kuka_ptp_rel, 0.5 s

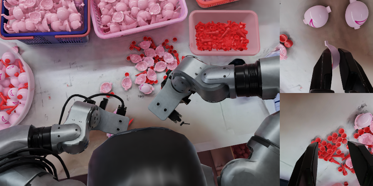R joints -99 -63 94 -35 18 32 59, 200 -88 94, -8 10 -99, 77 64 0, 38. L joints -64 63 -81 -49 10 67 -64, 166 116 38, -2 -5 -100, -91 41 0, 11. Camera 114 10 725, 16 -2 -99, -15 -99 0

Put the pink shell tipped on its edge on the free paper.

R: GRIP(37.0)
L: PTP_REL {A1 1.72, A2 -1.23, A3 -1.32, A4 2.49, A5 0.68, A6 -1.18, A7 2.26}
L: GRIP(0.0)
